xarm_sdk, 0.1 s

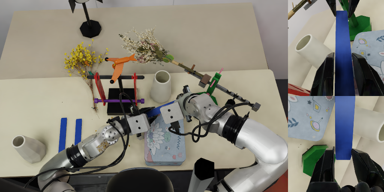R 331 -129 148, 47 15 -87, 81 32 49, 21. L 309 -45 130, 50 -82 -27, -81 -32 -50, 21. Camera -9 -3 864, 46 -2 -89, -5 -100 -1
right.set_servo_cartesian([331.4, -129.1, 148.0, 150.4, 1.5, 110.9])
right.set_gripper_position(220)
left.set_servo_cartesian([309.2, -44.6, 129.9, -118.7, -55.2, -124.8])
left.set_gripper_position(223)

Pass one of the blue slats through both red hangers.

right.set_gripper_position(0)
left.set_servo_cartesian([309.1, -44.5, 129.5, -118.5, -55.5, -125.0])
left.set_gripper_position(358)
